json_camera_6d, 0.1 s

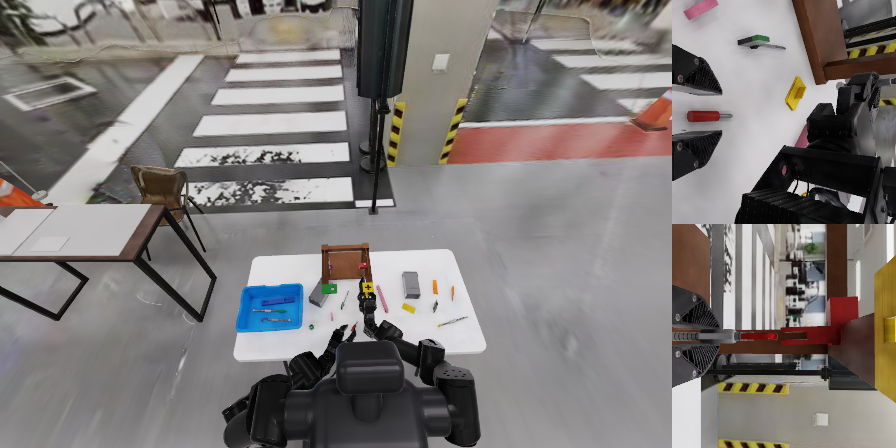R 146 284 1378, -3 -76 65, 100 -4 0, 13. L 66 505 1302, 46 -24 85, 86 37 -36, 32. Camera 1376, -3 -65 -76
{"right": {"position": [0.146, 0.284, 1.378], "rotation": [-0.030, -0.651, -0.758, 0.999, -0.043, -0.003], "gripper": 0.013}, "left": {"position": [0.066, 0.505, 1.302], "rotation": [0.232, -0.895, -0.381, 0.856, 0.374, -0.356], "gripper": 0.032}}

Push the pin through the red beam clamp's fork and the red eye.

{"right": {"position": [0.145, 0.284, 1.378], "rotation": [-0.029, -0.652, -0.758, 0.999, -0.042, -0.002], "gripper": 0.000}, "left": {"position": [0.068, 0.506, 1.303], "rotation": [0.232, -0.894, -0.384, 0.855, 0.376, -0.357], "gripper": 0.032}}
